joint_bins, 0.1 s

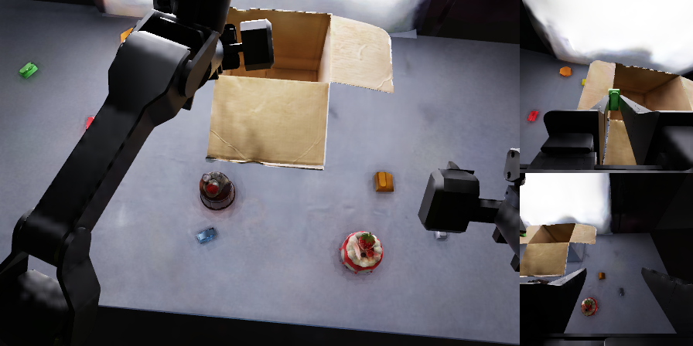R joints 1 69 74 -44 0 2, 352 -247 286, 78 1 -63, 0 -100 -2, 85. L joints -19 124 124 -47 -14 -23, 557 107 213, 70 2 -71, 13 -99 11, 13. Camera 148 -1 747, 37 3 -93, 9 -100 0

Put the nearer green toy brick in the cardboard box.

128 128 128 128 128 128 255 123 143 139 137 126 137 0
